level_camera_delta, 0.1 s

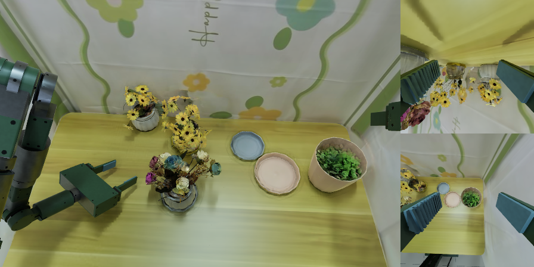R 364 415 301, 1 83 56, 100 0 -2, 86. L -233 773 365, 57 51 64, -78 8 63, 86. Camera 818, 0 84 55, 100 0 0

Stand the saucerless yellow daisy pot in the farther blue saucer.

R500500500 L504503524506495501500
